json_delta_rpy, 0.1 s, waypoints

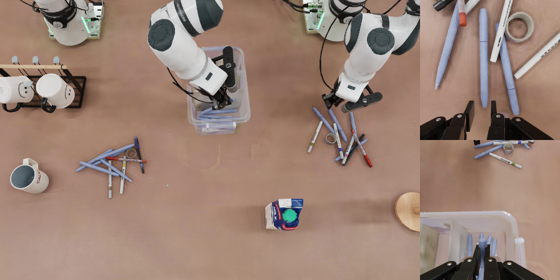R 407 78 184, 0 44 -90, 100 4 2, 8. L 351 461 40, 1 -1 -100, 32 -95 1, 25. Camera 860 38 1059, -35 -1 -94, 1 100 -2

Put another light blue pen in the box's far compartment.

{"right": {"position": {"x": -6.3, "y": -14.3, "z": -64.9}, "rotation": {"roll": 3.0, "pitch": 1.3, "yaw": 0.0}, "grip": 0.00}, "left": {"position": {"x": 4.1, "y": 1.4, "z": -24.9}, "rotation": {"roll": 0.3, "pitch": 0.4, "yaw": 0.4}}}
